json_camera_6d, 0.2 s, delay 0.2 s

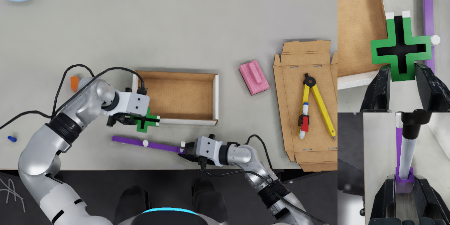R 37 102 928, -88 -3 48, 18 -95 27, 18. L -87 13 891, 42 35 83, -20 93 -30, 26. Camera 938, 0 -28 -96
{"right": {"position": [0.037, 0.102, 0.928], "rotation": [-0.443, -0.325, -0.836, 0.178, -0.945, 0.273], "gripper": 0.018}, "left": {"position": [-0.087, 0.013, 0.891], "rotation": [0.884, 0.039, -0.466, -0.197, 0.935, -0.296], "gripper": 0.026}}

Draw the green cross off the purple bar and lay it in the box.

{"right": {"position": [0.037, 0.102, 0.928], "rotation": [-0.443, -0.325, -0.836, 0.179, -0.945, 0.273], "gripper": 0.000}, "left": {"position": [-0.036, -0.003, 0.893], "rotation": [0.892, 0.003, -0.452, -0.150, 0.945, -0.290], "gripper": 0.000}}
